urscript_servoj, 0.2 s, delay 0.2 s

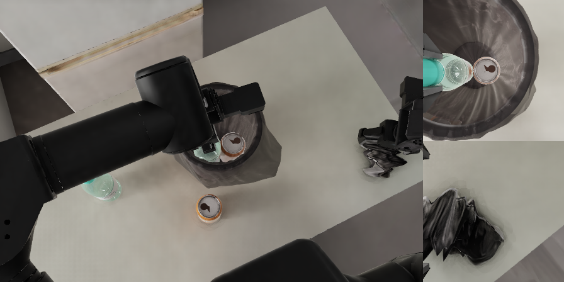R joints 90 -78 -62 -111 -144 35 -52, 235 -468 67, 0 0 -100, -59 -81 0, 106. L joints 63 166 75 -104 83 66 -26, 376 -35 256, -1 -14 -99, -100 9 0, 32. Camera 157 42 1050, 25 -10 -96, -37 -93 0
servoj([1.5756, -1.3562, -1.0860, -1.9405, -2.5117, 0.6152, -0.9030]) # right
rq_move(1) # right
servoj([1.1005, 2.8889, 1.3075, -1.8213, 1.4468, 1.1586, -0.4487]) # left
rq_move(178) # left

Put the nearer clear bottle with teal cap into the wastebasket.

servoj([1.1426, 2.8904, 1.2873, -1.8227, 1.4348, 1.1406, -0.4155]) # left
rq_move(203) # left
